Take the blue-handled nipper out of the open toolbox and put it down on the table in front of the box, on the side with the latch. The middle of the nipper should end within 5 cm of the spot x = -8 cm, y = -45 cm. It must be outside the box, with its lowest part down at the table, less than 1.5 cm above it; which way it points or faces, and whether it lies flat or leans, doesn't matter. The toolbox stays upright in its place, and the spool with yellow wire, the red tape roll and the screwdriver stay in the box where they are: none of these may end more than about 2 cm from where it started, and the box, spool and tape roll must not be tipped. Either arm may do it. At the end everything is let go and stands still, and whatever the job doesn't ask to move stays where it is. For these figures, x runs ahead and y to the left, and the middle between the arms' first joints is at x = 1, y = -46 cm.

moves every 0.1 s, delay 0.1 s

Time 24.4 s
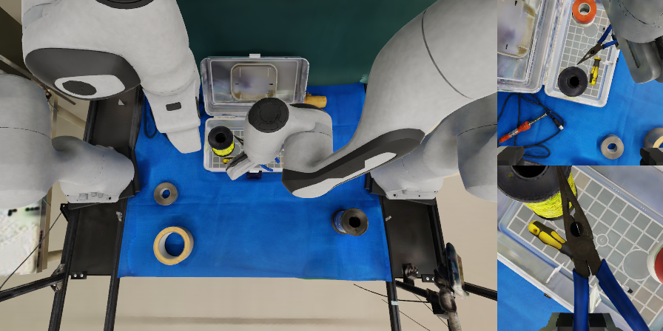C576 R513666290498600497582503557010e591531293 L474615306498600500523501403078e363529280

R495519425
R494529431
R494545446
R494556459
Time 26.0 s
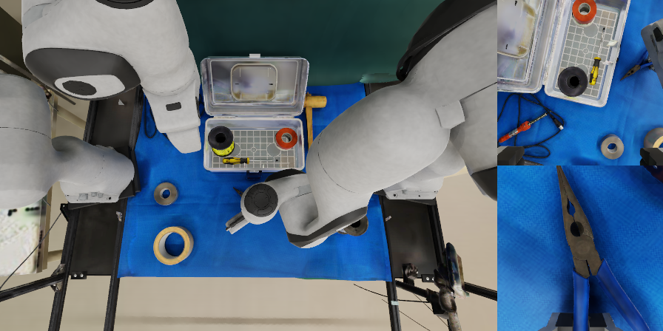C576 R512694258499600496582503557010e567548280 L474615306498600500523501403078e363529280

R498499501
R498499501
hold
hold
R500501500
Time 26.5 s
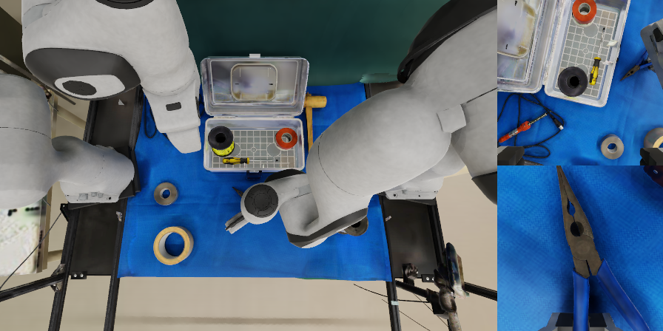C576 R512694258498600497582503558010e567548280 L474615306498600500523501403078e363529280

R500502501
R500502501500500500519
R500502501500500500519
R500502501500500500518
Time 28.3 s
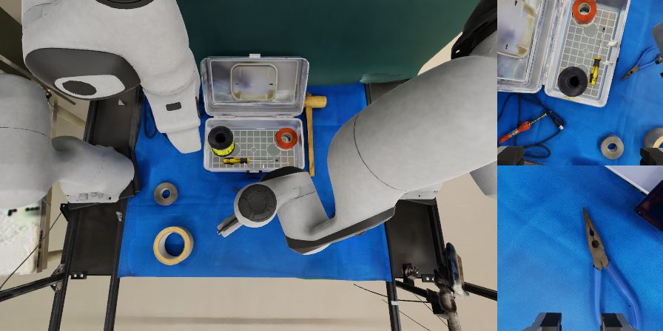C576 R507677257496600498581505558027e577540281 L474615306498600500523501403078e363529280

R517478505
R516490504498500497500
R514495503498500497500
R513495503498499497500
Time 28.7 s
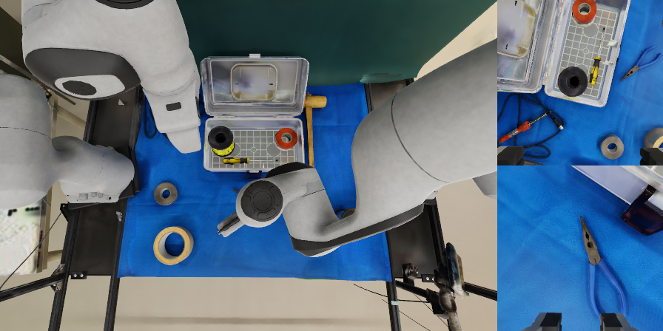C576 R509671257495600499582505558027e583535282 L474615306498600500523501403078e363529280

R511494503
R510494503
R507493503
R504494502
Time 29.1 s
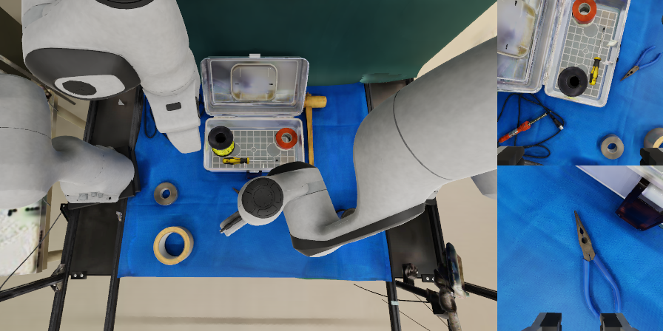C576 R511671258498600497582504558027e584535283 L474615306498600500523501403078e363529280

R502495500
R501498499
hold
R499502499
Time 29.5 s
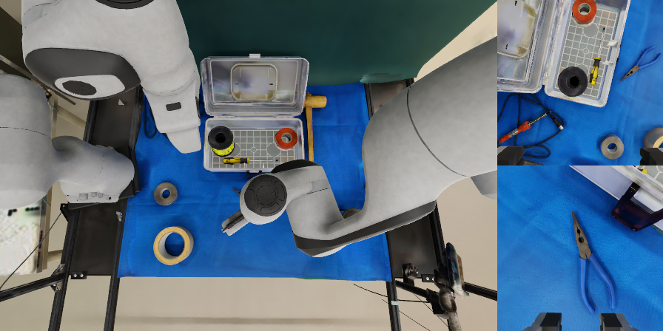C576 R512669258498600497581504558027e586533284 L474615306498600500523501403078e363529280

R499503500
R498503500
R498503500
R498503500
R498503500
R498503500
R498503500
R498503500
R498502500
R498502500
R498501499
R497500499
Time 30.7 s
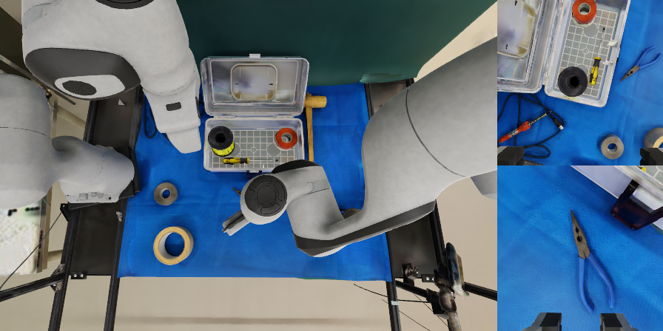C576 R512670258498600497581503558027e586534284 L474615306498600500523501403078e363529280

R497500499
R497500499
R498500499
hold
hold
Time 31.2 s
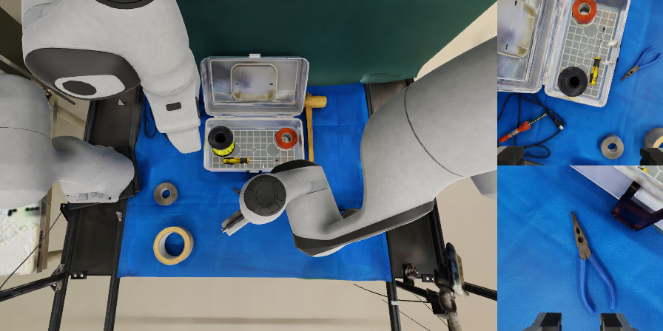C576 R512670258498600497581503558027e586534284 L474615306498600500523501403078e363529280

hold
hold
hold
hold
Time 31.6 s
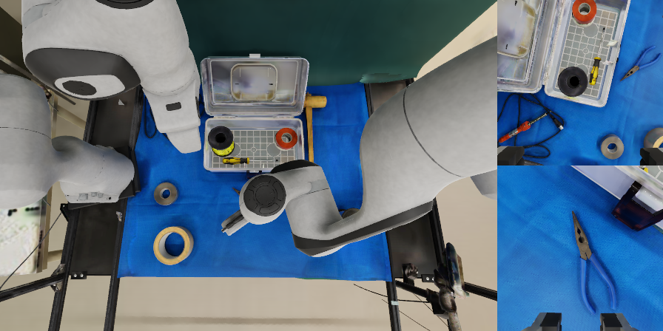C576 R512670258498600497581504558027e586534284 L474615306498600500523501403078e363529280

hold
hold
hold
hold
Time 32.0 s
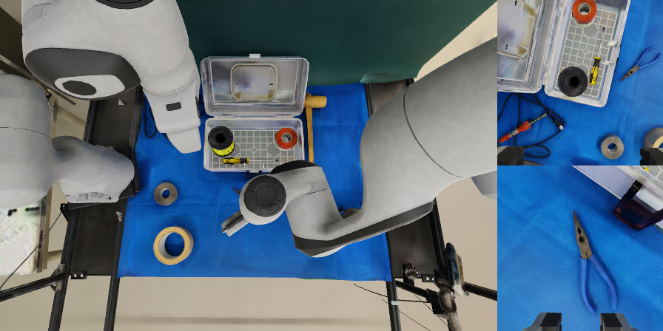C576 R512670258498600497581504558027e586534283 L474615306498600500523501403078e363529280

hold
hold
hold
hold
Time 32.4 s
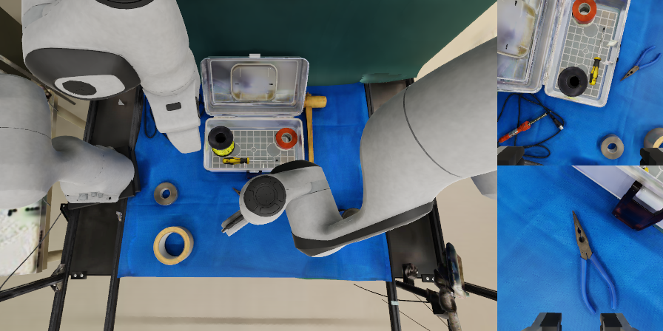C576 R512670258498600497581504558027e586534283 L474615306498600500523501403078e363529280

done
